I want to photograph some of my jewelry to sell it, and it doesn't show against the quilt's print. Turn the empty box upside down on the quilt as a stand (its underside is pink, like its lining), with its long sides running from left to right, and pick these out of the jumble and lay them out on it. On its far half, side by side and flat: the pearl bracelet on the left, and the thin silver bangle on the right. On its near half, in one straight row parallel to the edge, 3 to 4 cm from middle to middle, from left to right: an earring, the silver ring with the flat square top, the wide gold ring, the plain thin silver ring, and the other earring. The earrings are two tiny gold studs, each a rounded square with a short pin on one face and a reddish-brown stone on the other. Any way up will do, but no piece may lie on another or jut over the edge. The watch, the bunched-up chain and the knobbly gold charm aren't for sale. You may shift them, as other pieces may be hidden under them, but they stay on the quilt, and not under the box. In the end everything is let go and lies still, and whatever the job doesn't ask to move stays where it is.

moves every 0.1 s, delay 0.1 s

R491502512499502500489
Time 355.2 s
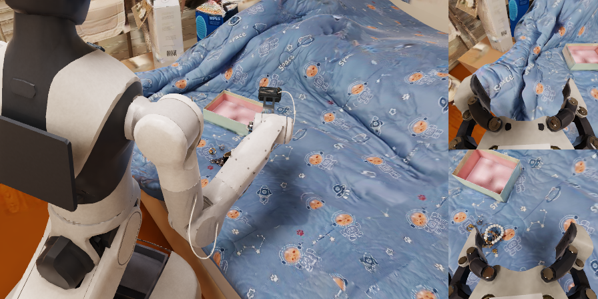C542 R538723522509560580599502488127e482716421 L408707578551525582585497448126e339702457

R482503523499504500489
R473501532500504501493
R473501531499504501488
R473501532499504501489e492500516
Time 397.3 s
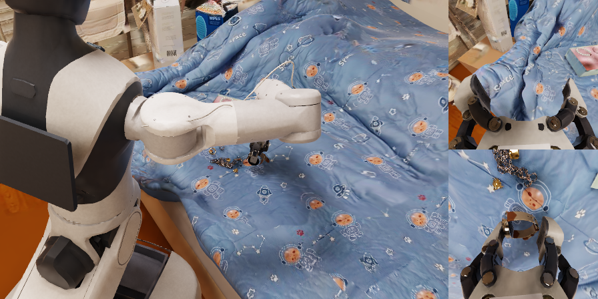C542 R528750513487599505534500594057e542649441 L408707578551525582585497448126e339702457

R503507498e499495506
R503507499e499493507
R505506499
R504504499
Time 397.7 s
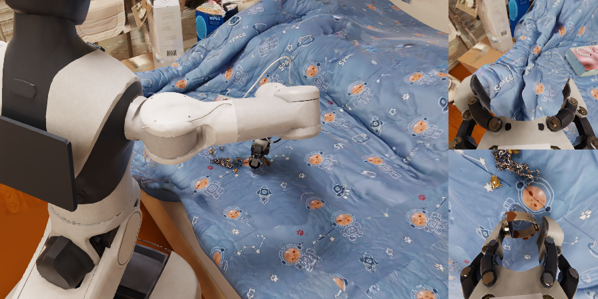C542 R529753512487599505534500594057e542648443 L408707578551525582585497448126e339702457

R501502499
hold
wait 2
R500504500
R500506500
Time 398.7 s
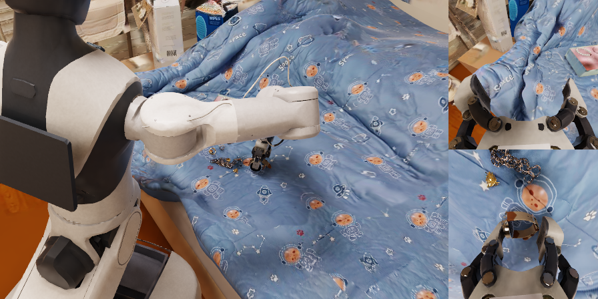C542 R529756512487599505534500594057e541649444 L408707578551525582585497448126e339702457

R502503500
R501503501
R500500500
R500500500
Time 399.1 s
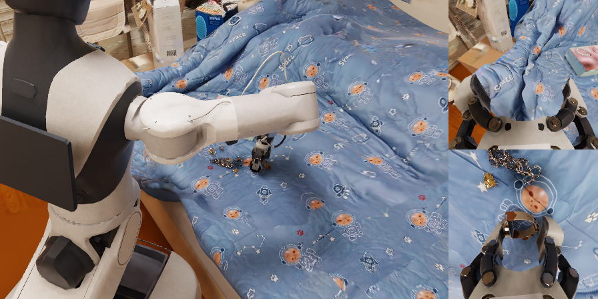C542 R529757512487599505534500594057e541647446 L408707578551525582585497448126e339702457

hold
hold
R500500500500500500514
R500500500500500500512
R500500500500500500509
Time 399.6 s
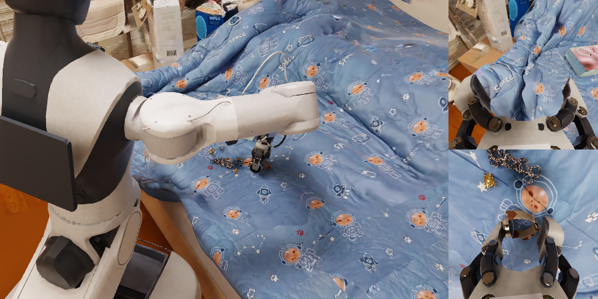C542 R529757512487599505534500594062e541647446 L408707578551525582585497448126e339702457

hold
hold
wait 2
R500483500
R500467500
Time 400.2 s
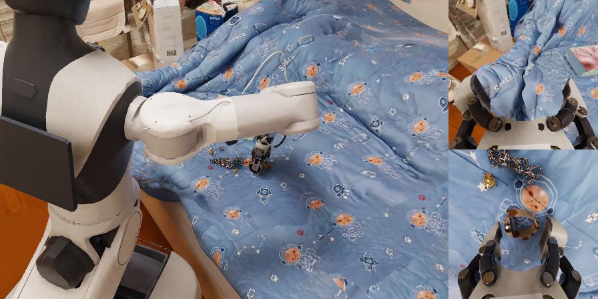C542 R529756512487599504534501594067e541647446 L408707578551525582585497448126e339702457

R486470507501499499485
R472482510501498498485
R472491507500497499490
R473495507500498498477e494490516
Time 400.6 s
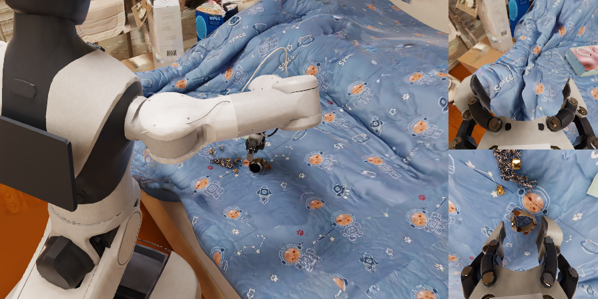C542 R523747514489599504533500594054e541643446 L408707578551525582585497448126e339702457

R470498508500498497478e492490521
R468498507499496497486
R476499505499498498500
R484505504500499499489
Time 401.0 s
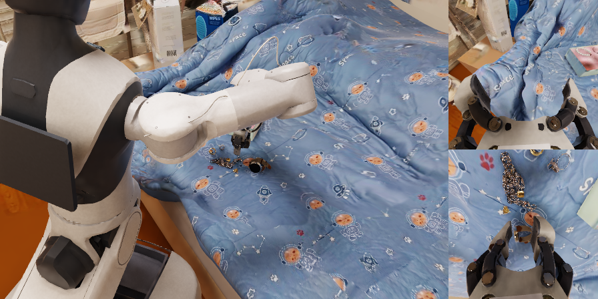C542 R511746517492600503531499595032e538640453 L408707578551525582585497448126e339702457

R488511502500499499489
R490512500499499500493
R493509501
R495507502500499500500
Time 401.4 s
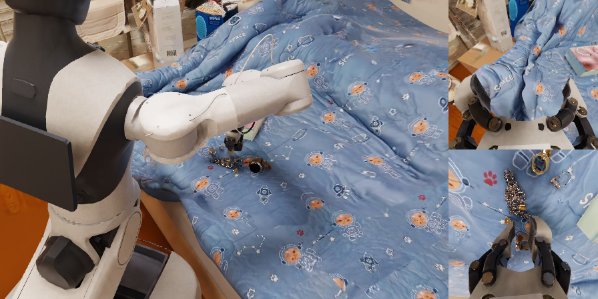C542 R507750518493600503530500595021e537641457 L408707578551525582585497448126e339702457

R495506502
R495506502
R496506502
R496506502500500499500
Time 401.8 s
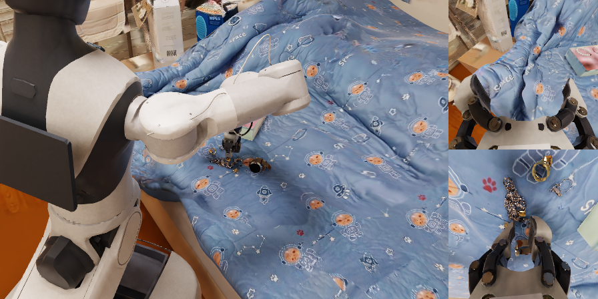C542 R506752518493600502529500596021e536642459 L408707578551525582585497448126e339702457

R497504501
R498501500
hold
hold
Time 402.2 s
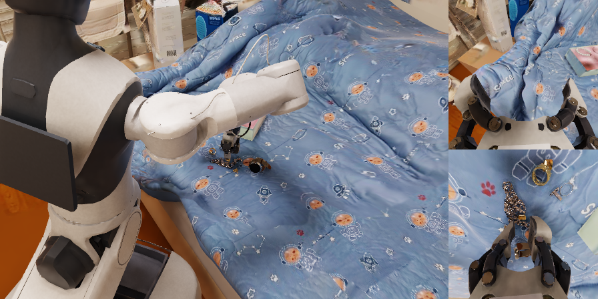C542 R505754519494600503529499596021e535643460 L408707578551525582585497448126e339702457

hold
R499502500
R499505500
R499507499500499500500
R500507500
R500507499
R501505499500499500500
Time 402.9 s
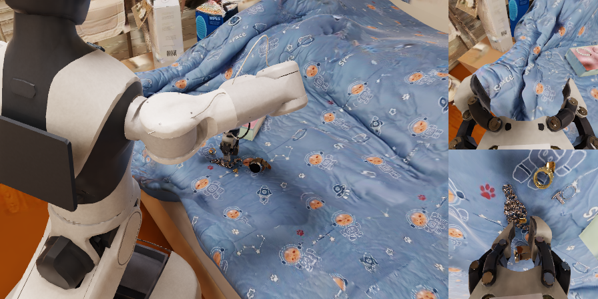C542 R504756519493600503529499596021e535644461 L408707578551525582585497448126e339702457

R501505499
R501504500
R500505500
R500505500
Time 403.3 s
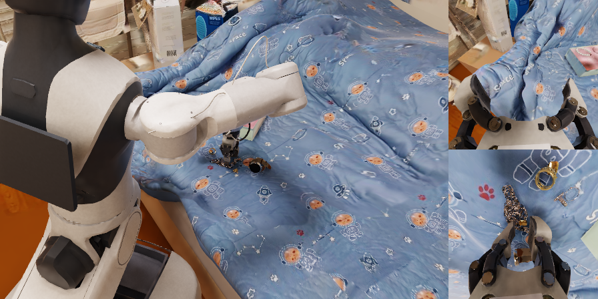C542 R504758518493600503528499596021e534645461 L408707578551525582585497448126e339702457

R501505500
R500500500
R500500500
hold
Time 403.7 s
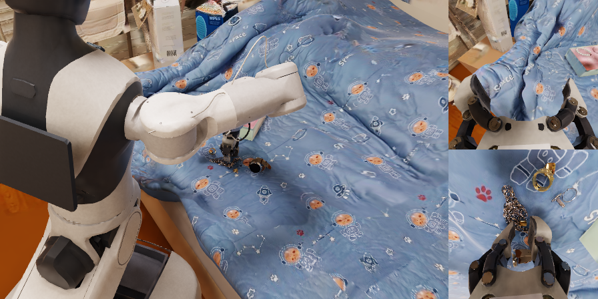C542 R504758519493600503528499596021e534646461 L408707578551525582585497448126e339702457

hold
R501501500500500500479
R501501500500500500479
R500500499500500500489
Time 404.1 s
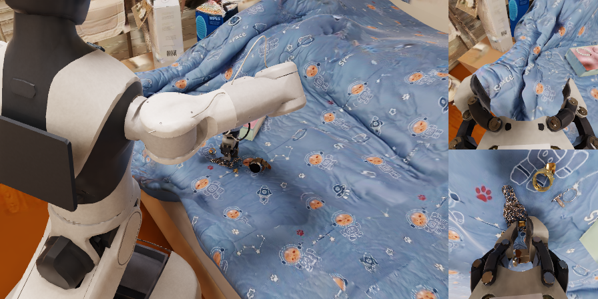C542 R504758519493600503528499596011e534645462 L408707578551525582585497448126e339702457

R500500499500500500490
R500500499500500500490
hold
R500487500
R501473500
R501464503
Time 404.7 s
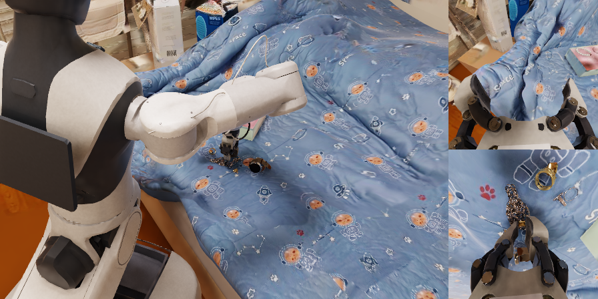C542 R504755518493600502528500596011e535644461 L408707578551525582585497448126e339702457

R501463504
R506474517502500500490
R513485530503500499490
R515492533503500499490
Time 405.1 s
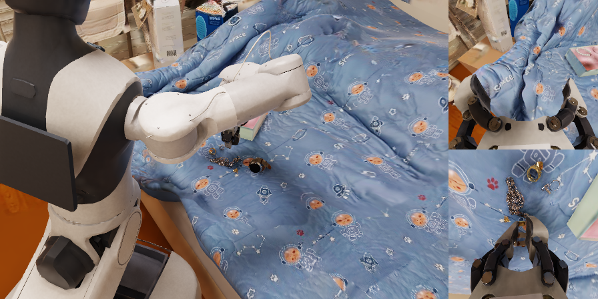C542 R506744522493600503528499596011e535639459 L408707578551525582585497448126e339702457

R515496533
R516499534502500499490
R517500536503501499490
R510500524
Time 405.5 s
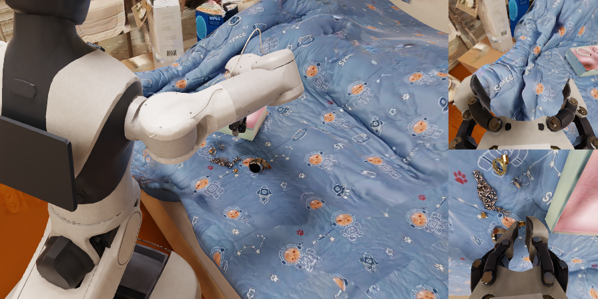C542 R512742535494600506527496596011e532639465 L408707578551525582585497448126e339702457

R511500524502501499490
R512500529
R514500532502500499490
R511500524
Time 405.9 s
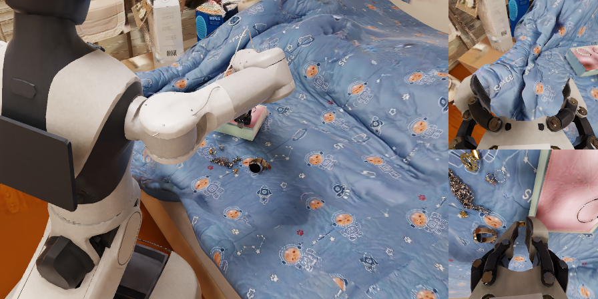C542 R517742546495600508527493596011e527642471 L408707578551525582585497448126e339702457

R509502518
R507503517e486502514
R507504515501501500490e486500514
R508503512
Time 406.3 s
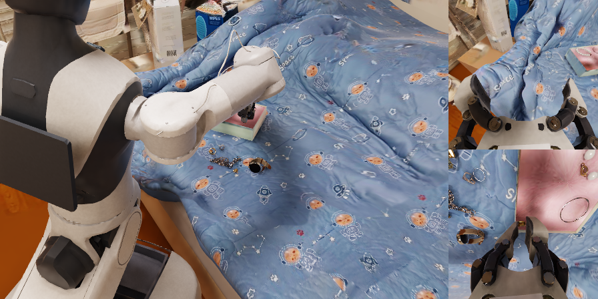C542 R520743554495599510527492596011e522645477 L408707578551525582585497448126e339702457

R508501510501500498490
R504502508
R502503506
R503502506
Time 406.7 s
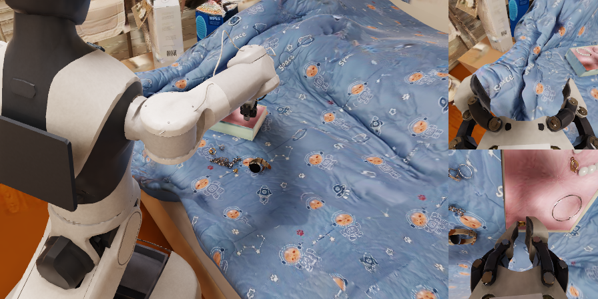C542 R522744557497599510527491596011e518646480 L408707578551525582585497448126e339702457

R503502507e490499508
R502501507e490498508
R504500504
R503498502
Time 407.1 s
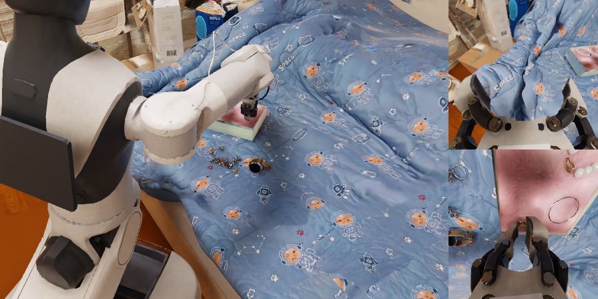C542 R523745559497599510527491596011e515647482 L408707578551525582585497448126e339702457

hold
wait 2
R500503500501500500490
R501507498
R501507497
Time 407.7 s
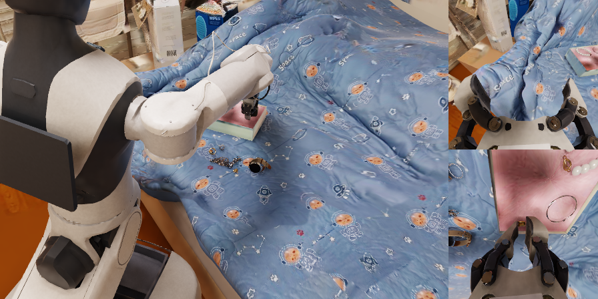C542 R523745559497599511527490596011e515647482 L408707578551525582585497448126e339702457

R501506497
R500503499500500500514
R500502500500501500509e497497502
R501501500500501500507e497497502
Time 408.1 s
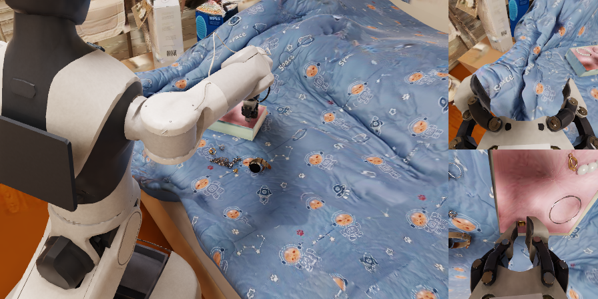C542 R523747558496599511528490595019e515647482 L408707578551525582585497448126e339702457

hold
hold
hold
R500489501
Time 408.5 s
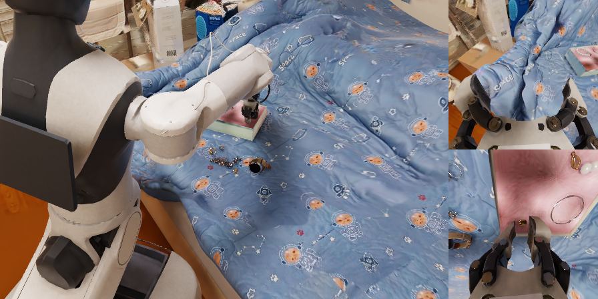C542 R523747558497599511528490595019e515646482 L408707578551525582585497448126e339702457

R500479501
R495478496502506503500
R489483491504513506500
R482492483505516507500
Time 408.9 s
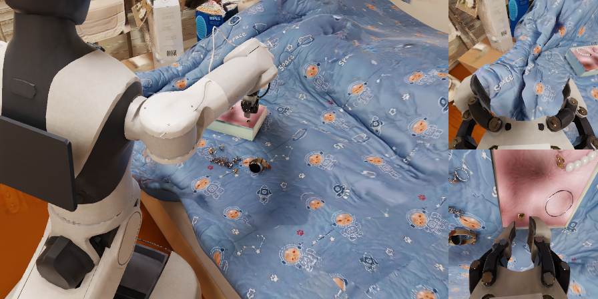C542 R522740558495599514535489593019e518641480 L408707578551525582585497448126e339702457

R478497480505516508500
R475500477504515508505
R476500479504515508505e517489479
R475499479504515508505
